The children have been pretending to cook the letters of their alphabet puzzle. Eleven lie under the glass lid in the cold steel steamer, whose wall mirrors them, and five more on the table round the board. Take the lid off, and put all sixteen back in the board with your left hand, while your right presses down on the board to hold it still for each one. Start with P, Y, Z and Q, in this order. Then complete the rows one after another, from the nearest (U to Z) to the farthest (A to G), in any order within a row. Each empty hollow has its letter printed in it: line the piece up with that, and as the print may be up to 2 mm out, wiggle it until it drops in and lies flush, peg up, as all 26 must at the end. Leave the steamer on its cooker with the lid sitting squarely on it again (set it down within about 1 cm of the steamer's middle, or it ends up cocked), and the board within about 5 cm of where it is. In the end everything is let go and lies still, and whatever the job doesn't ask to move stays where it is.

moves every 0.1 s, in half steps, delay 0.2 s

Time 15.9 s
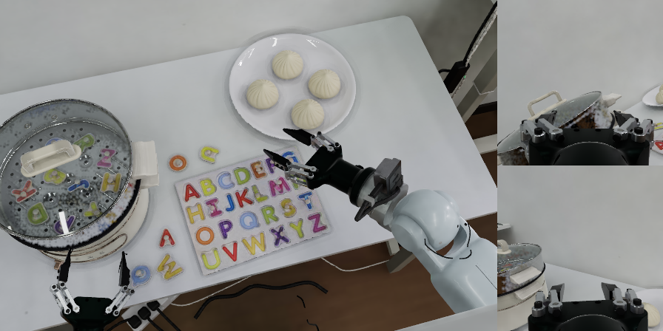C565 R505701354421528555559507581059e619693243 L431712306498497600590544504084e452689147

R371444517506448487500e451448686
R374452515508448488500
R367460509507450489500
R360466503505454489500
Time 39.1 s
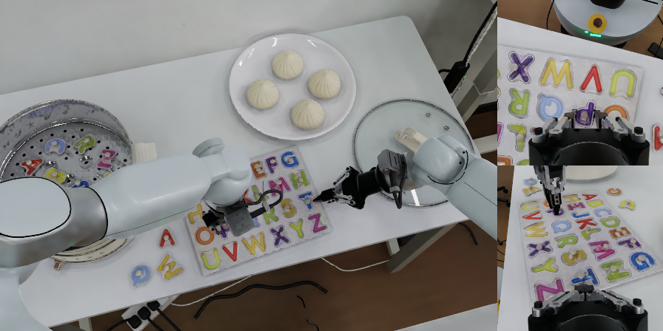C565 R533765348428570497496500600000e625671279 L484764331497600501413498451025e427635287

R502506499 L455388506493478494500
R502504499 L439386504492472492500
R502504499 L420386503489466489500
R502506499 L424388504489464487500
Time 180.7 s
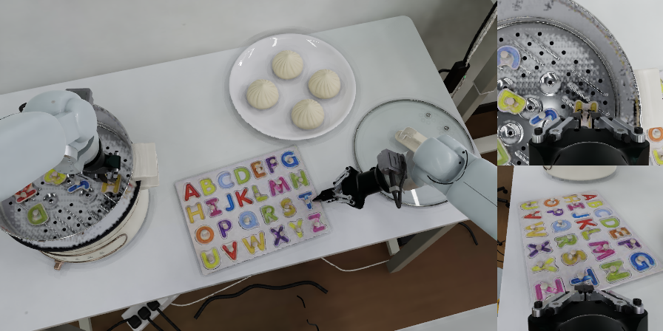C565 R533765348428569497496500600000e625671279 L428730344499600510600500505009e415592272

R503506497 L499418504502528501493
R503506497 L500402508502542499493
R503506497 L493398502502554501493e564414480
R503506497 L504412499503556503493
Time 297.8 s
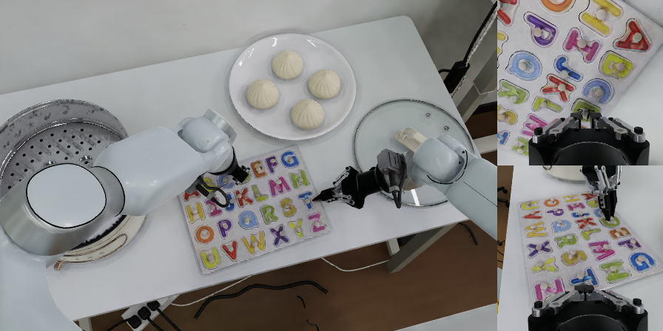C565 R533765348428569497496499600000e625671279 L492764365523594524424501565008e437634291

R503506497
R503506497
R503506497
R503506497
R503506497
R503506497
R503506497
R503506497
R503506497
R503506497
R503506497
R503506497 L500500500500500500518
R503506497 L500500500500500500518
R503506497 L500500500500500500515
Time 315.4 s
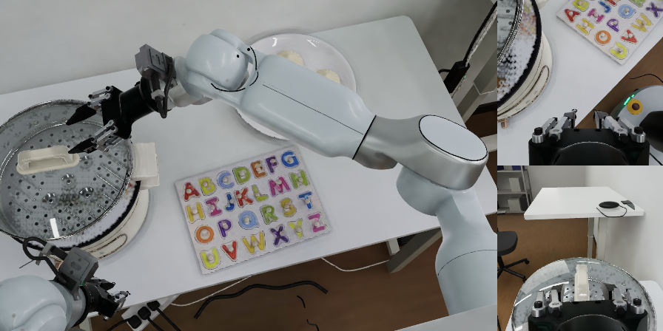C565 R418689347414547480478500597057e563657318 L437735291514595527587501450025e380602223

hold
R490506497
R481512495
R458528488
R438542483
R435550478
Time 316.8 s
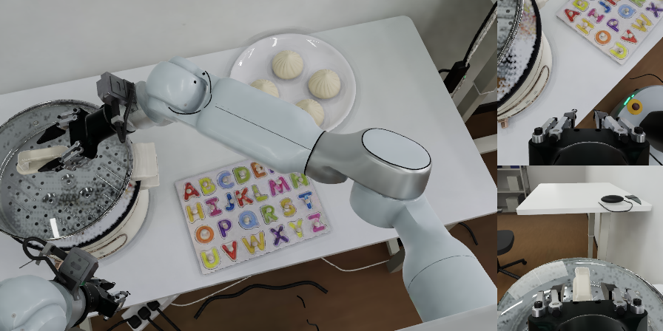C565 R402701344414546480478500597057e546661314 L437735291514595527587501450025e380602223

R501502502501500498472
R501502498500500500480
R501502498500500500480
R501502498500500500480
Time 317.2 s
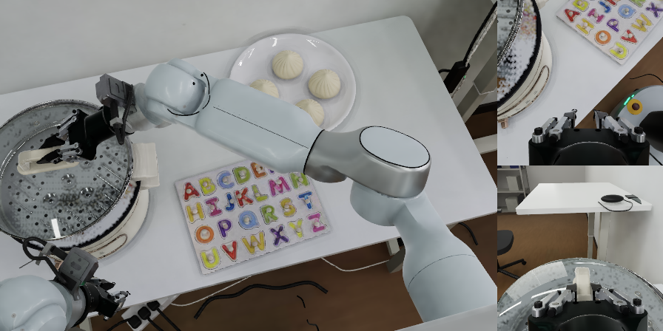C565 R401702343414546481478500598020e546660315 L437735291514595527587501450025e380602223

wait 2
R501494498
R501490498
R502482501
R503476505
R504478507
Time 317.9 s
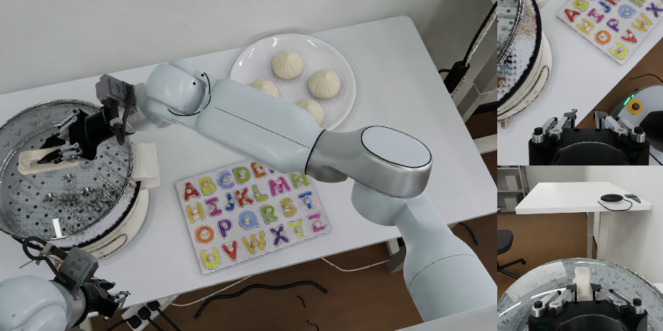C565 R401702343414547481478500598020e546660315 L437735291514595527587501450025e380602223

R502480509
R498488506
R498494506
R496498505e499490504
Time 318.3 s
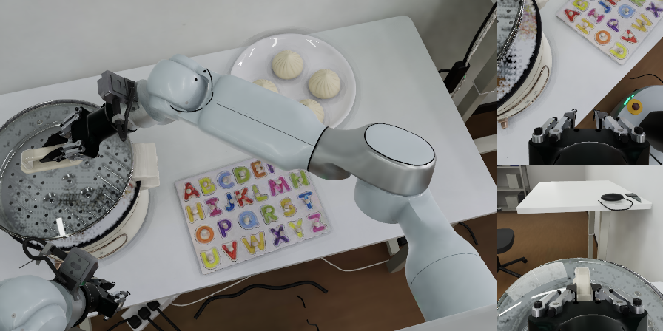C565 R403701344414548480478500598020e547659315 L437735291514595527587501450025e380602223

R496502505e497490503
R500504506
R500504506
R500506506
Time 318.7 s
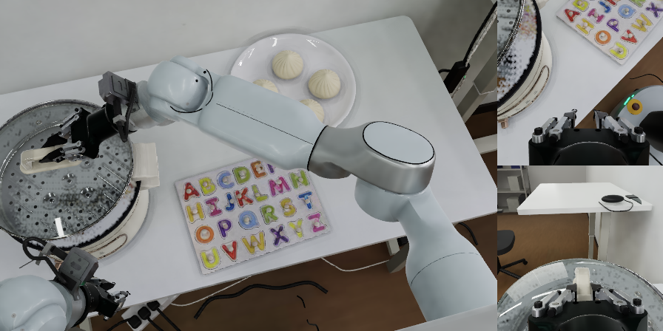C565 R402701344414546480477500597020e547658316 L437735291514595527587501450025e380602223

R500506506
R500504506500502500539
R500504506500502500539
R500502506500502500533
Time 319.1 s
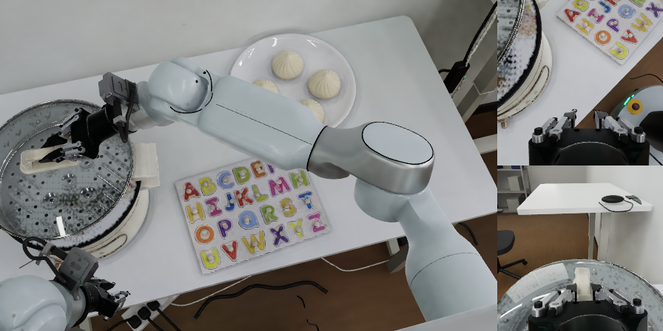C565 R402702344414546480477500597022e547658316 L437735291514595527587501450025e380602223

R501500504500500500514
R499500502
hold
hold
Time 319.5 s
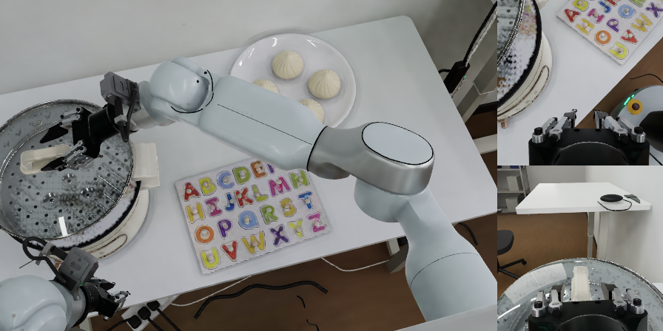C565 R402702345413546481478500598057e547658316 L437735291514595527587501450025e380602223

hold
R506494500
R512488501
R533472509
R550456516
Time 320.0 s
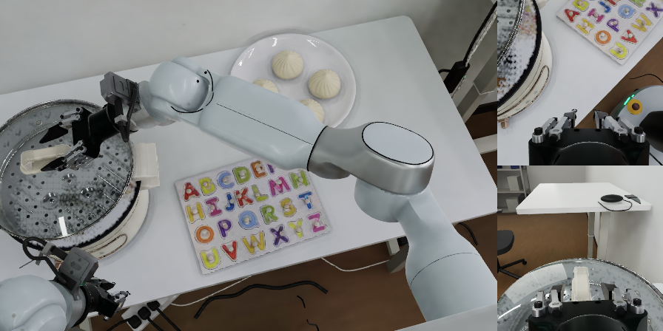C565 R403702344414546480478500597057e548658316 L437735291514595527587501450025e380602223

R566446522
R577444523
R563458521
R547472519
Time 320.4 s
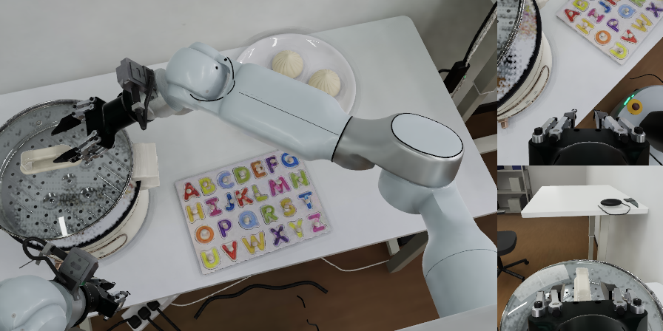C565 R412694346414546480477500597057e556656318 L437735291514595527587501450025e380602223

R523488508
R510494503
hold
hold
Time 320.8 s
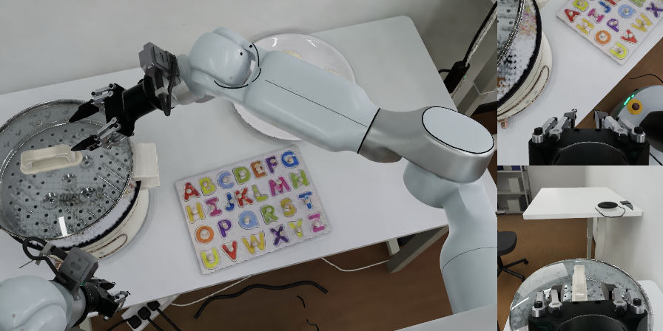C565 R419690348414546481478499598057e564654319 L437735291514595527587501450025e380602223

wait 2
R490504499
R480510497
R457526490
R440540484
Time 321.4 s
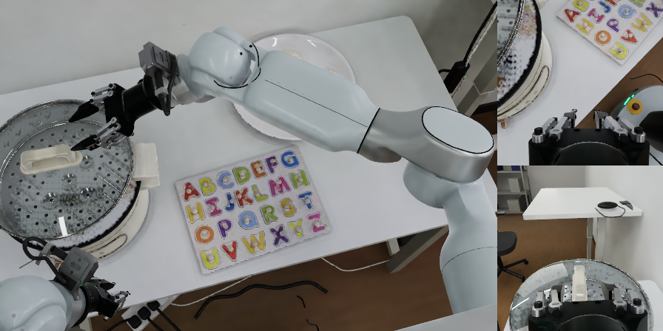C565 R419689348413546481478500598057e563654319 L437735291514595527587501450025e380602223

R435548478
R440546477
R455538483
R468530487
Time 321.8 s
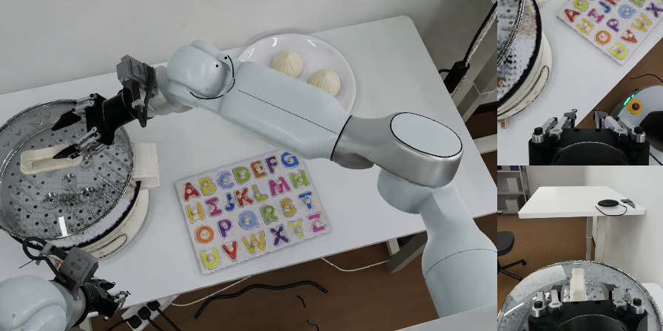C565 R409696347413546481478499598057e554656318 L437735291514595527587501450025e380602223

R479520492
R485516494
R493510496500500500460
R497506497500500500460
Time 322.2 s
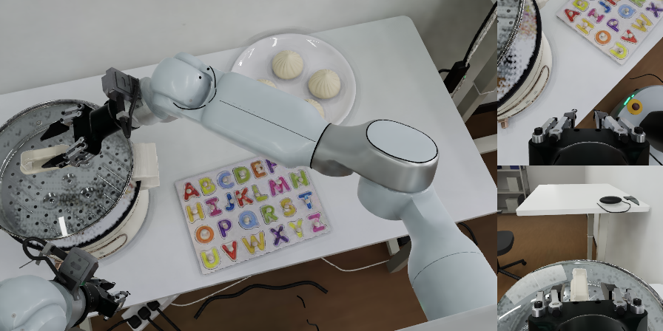C565 R403701345413546481478500598057e548658316 L437735291514595527587501450025e380602223

R500504500501500498460
R500502500501500498472
R499502502500502500480
R499502502500502500480
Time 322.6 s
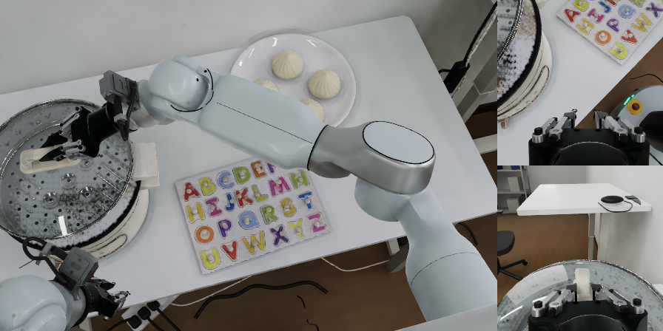C565 R402701344414546480478500597020e547658316 L437735291514595527587501450025e380602223

R501502502500500500480
hold
hold
R501498502
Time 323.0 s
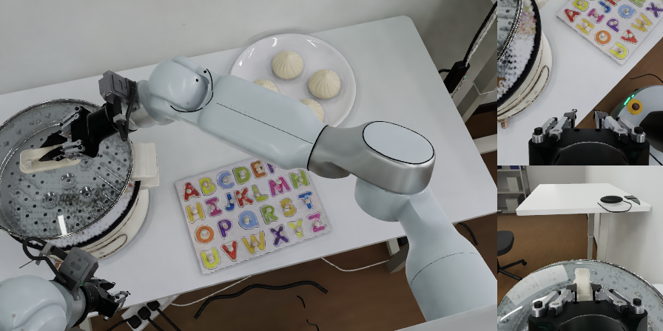C565 R402701344413546481478500598020e547658316 L437735291514595527587501450025e380602223

R501492502
R501490504
R498488506
R498488506
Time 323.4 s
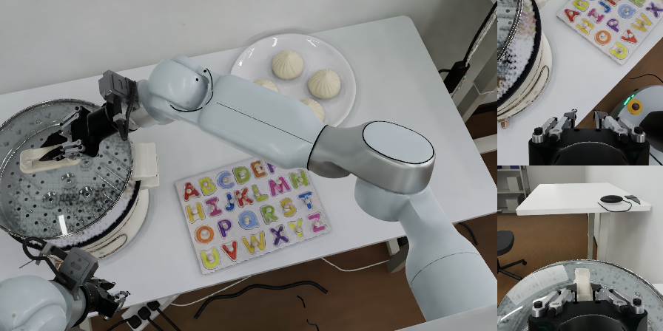C565 R402701344414546480478500598020e547658316 L437735291514595527587501450025e380602223

R498490506e498484506
R498496506e498486506
R498500506
R499502504
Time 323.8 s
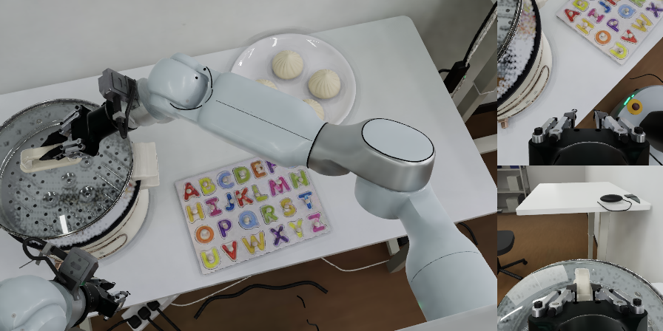C565 R402701345414547480478501598020e546657316 L437735291514595527587501450025e380602223

R499504504
R499504504
R499506504
R499506504
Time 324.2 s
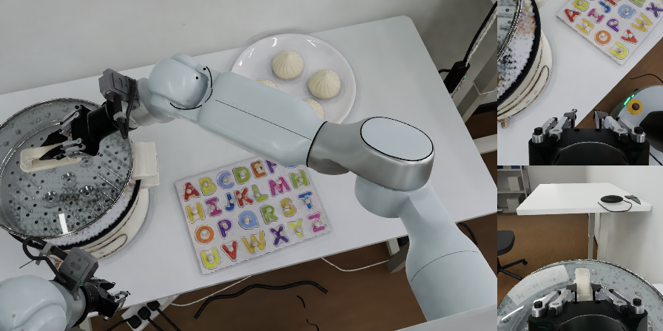C565 R402701345414546480477500597020e546656316 L437735291514595527587501450025e380602223

R501508504
R501508504
R501506502
R501506502
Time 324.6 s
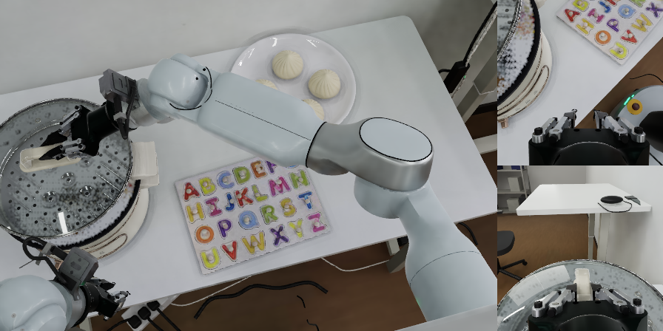C565 R402701345413546480477500597020e546656316 L437735291514595527587501450025e380602223

R501506502
R501506502
R501506502
R501506502
R501506502
R501506502
R501506502
R501506502
R501506502
R501506502
R501504502
R500502500
R500502500501502498539
R502502501500500500539
R501498496500498500533
R500498494500498500514
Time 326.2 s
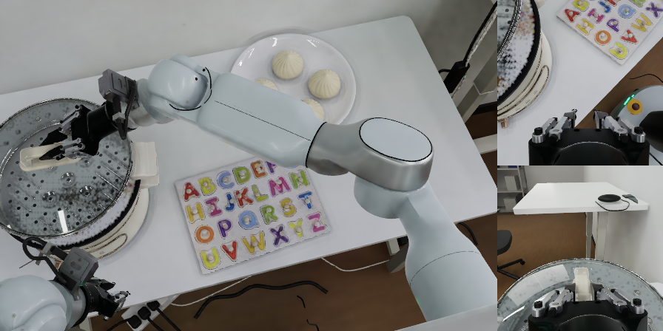C565 R402702346413547481479500598024e546656316 L437735291514595527587501450025e380602223

R498496493
R497496495
R499496498
hold
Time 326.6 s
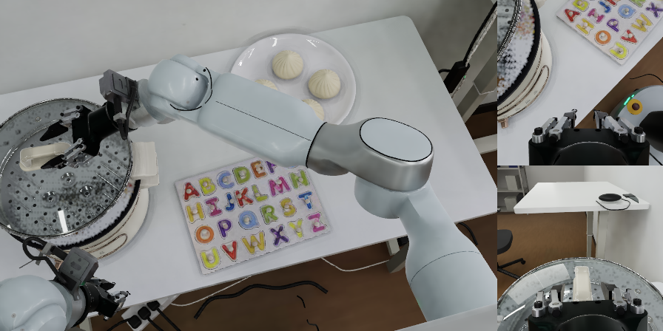C565 R402702345414547481478500598057e546656316 L437735291514595527587501450025e380602223

R506492500
R514486502
R535470510
R550454516
R566446522
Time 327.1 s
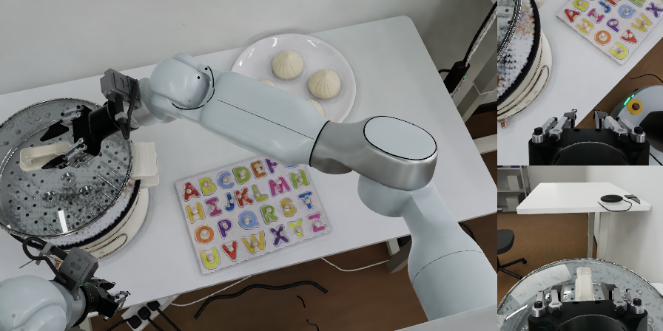C565 R404700345414547480477500597057e549655317 L437735291514595527587501450025e380602223

R575444523
R561460521
R543474518
R521488508
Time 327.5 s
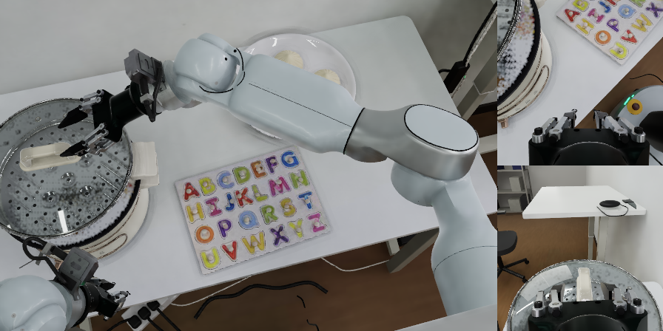C565 R414692347414547480477500597057e559652319 L437735291514595527587501450025e380602223

R507494504
hold
hold
hold
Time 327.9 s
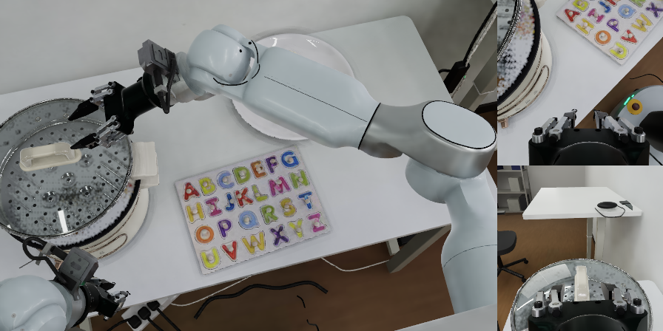C565 R419689349414547481478499598057e564651320 L437735291514595527587501450025e380602223

hold
hold
hold
hold
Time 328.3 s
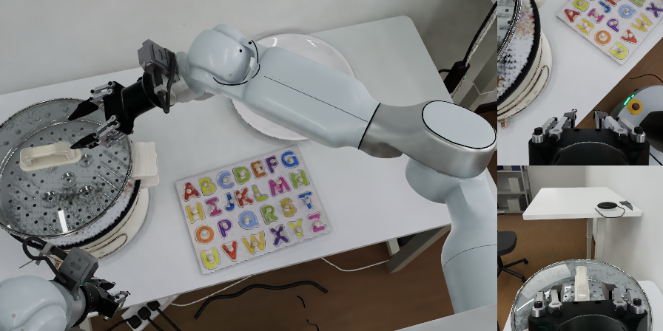C565 R419689349414547481478499598057e564651320 L437735291514595527587501450025e380602223

hold
hold
hold
hold
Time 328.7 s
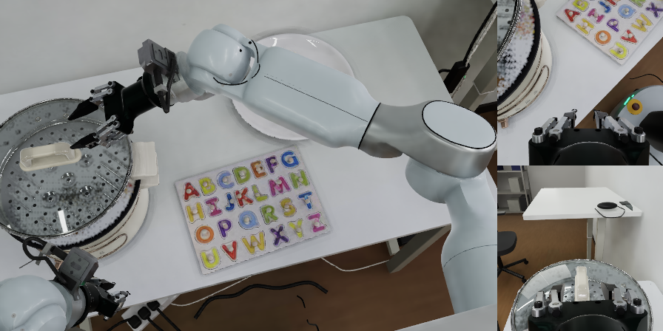C565 R419689349414547481478499598057e564651320 L437735291514595527587501450025e380602223

hold
hold
hold
hold
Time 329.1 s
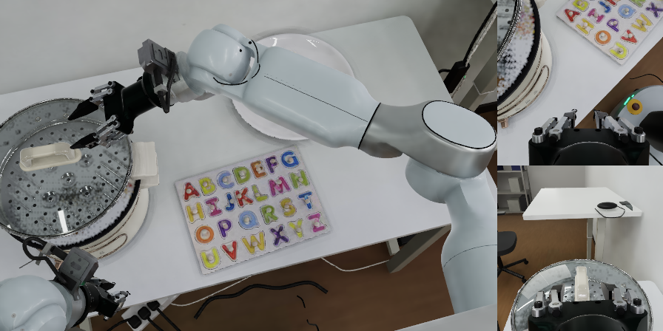C565 R419689349414547481478499598057e564651320 L437735291514595527587501450025e380602223

done
